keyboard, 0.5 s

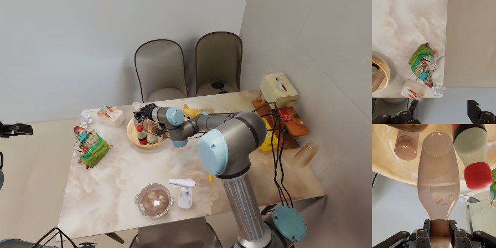R -260 815 737, -72 47 52, -58 1 -81, 31. L -574 568 413, -8 85 52, -99 1 -16, 73. Camera 1020, 0 78 62, 100 0 0

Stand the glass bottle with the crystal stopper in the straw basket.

R> a1 f9 z29 L> x1
